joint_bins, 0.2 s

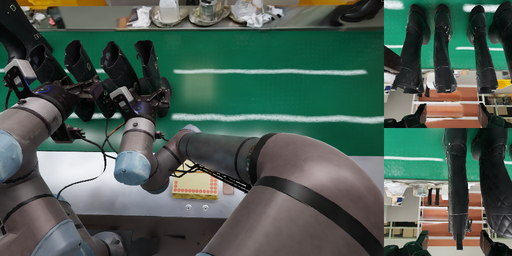R joints 138 -60 110 -214 -133 11, 491 161 312, 98 5 -18, -6 100 -1, 75. L joints 48 -134 145 -158 -51 -22, 437 316 393, 91 3 -42, -3 100 0, 74. Camera 79 3 780, 48 3 -88, 3 -100 -2

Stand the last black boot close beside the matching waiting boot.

128 128 128 128 128 128 217 128 128 128 128 128 128 218
